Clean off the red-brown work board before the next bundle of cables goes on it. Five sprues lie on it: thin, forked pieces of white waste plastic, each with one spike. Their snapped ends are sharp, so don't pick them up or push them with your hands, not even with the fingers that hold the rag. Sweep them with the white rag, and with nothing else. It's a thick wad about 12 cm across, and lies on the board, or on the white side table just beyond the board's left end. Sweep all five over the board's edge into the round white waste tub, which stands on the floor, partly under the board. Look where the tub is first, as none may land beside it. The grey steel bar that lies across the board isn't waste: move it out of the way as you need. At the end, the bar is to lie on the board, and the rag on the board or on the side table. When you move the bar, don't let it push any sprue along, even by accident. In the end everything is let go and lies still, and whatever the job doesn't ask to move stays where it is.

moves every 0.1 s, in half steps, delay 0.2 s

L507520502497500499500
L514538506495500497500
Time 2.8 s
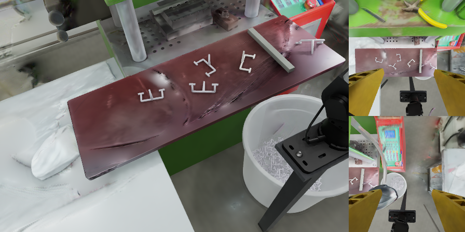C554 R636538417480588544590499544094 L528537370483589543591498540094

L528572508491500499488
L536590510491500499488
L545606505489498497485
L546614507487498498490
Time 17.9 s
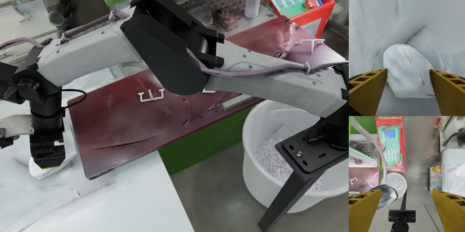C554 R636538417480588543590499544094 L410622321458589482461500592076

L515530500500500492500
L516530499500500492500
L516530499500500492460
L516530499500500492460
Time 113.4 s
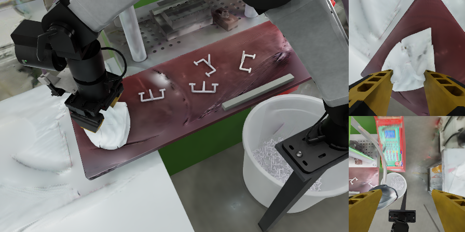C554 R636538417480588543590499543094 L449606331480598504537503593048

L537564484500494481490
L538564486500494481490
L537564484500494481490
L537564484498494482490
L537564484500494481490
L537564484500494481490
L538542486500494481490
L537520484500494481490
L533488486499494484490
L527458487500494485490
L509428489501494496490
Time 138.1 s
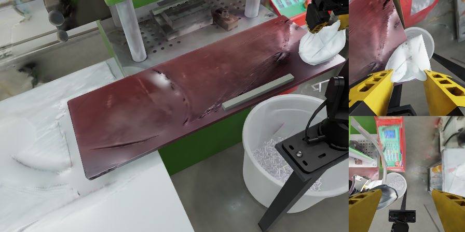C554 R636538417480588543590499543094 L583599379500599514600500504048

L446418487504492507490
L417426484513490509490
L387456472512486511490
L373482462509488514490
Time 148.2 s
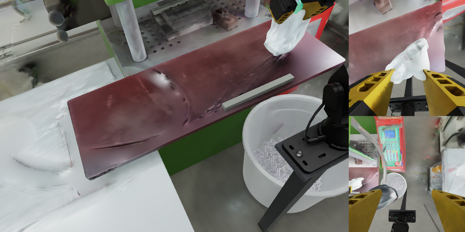C554 R636538417480588543590499543094 L556588373489597520598507519048

L487562527500504500490
L489558524
L489554520
L495534512
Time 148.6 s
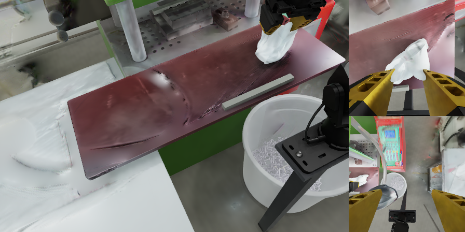C554 R636538417480588543590499543094 L554598378489597520598507520048

L499518503
L503506501
L501502504
L501502504
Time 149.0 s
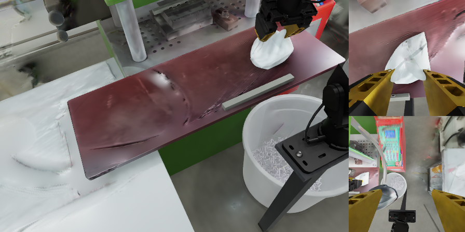C554 R636538417480588543590499543094 L553603380489598519598507519048

L501502504
hold
L500502500501502497523
L500500500501500497523
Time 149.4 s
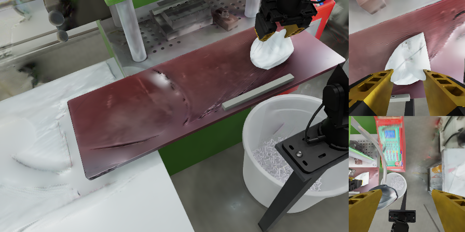C554 R636538417480588543590499543094 L553603380489597520598507518048

L500500500502500499519
hold
hold
hold
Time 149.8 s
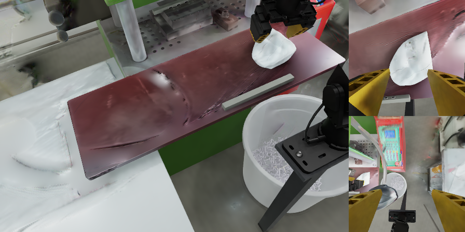C554 R636538417480588543590499543094 L553603380490597520598506518070

L501476502
L501456502
L498418501502498499509
L494380514508494500509
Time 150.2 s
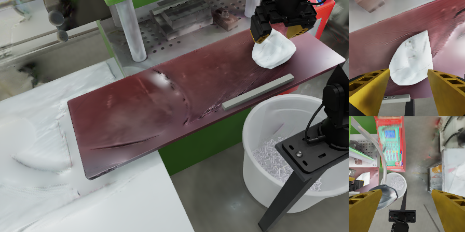C554 R636538417480588543590499543094 L553603377491598516598507518070

L487358512513484496505
L484358501512474492500
L483378493510472491500
L486396496510472491500
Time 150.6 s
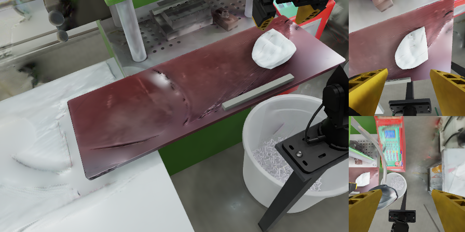C554 R636538417480588543590499543094 L553589375492599513598505521079

L492430502509480495500
L497454509510488497500
L499470509508492500500
L498474507508494500500
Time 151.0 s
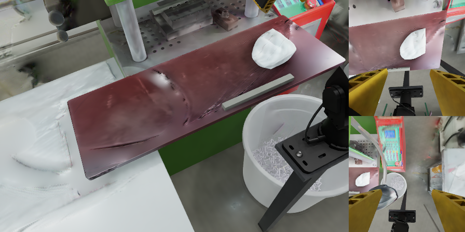C554 R636538417480588543590499543094 L551576373495599512595501531079

L498474507508494500500
L498474507508494500500
L497478505507496502500
L497486503
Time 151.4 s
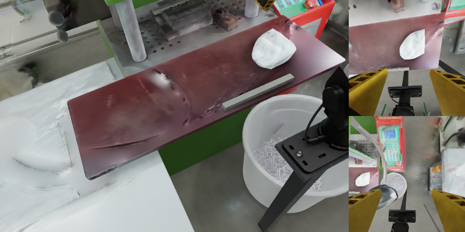C554 R636538417480588543590499543094 L551575373495599513595500532079

L498494501
hold
hold
hold
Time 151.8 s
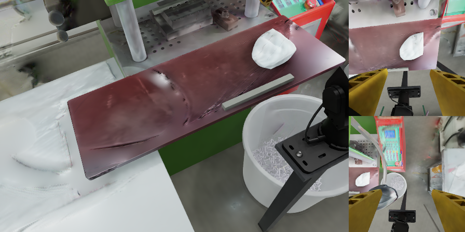C554 R636538417480588543590499543094 L551573374495599515594500534079

hold
hold
hold
hold
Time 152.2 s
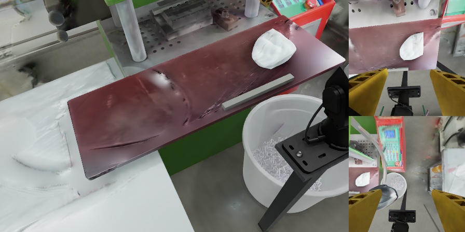C554 R636538417480588543590499543094 L551573374495599515594500534079

hold
hold
hold
hold
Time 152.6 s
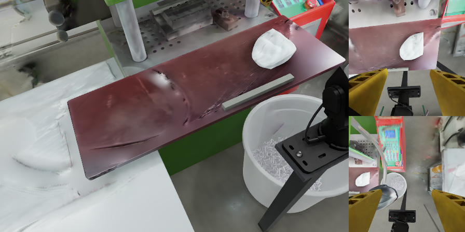C554 R636538417480588543590499543094 L551573374495599515594500534079

hold
hold
hold
hold
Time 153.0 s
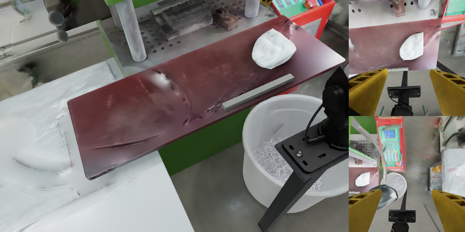C554 R636538417480588543590499543094 L551573374495599515594500534079

done
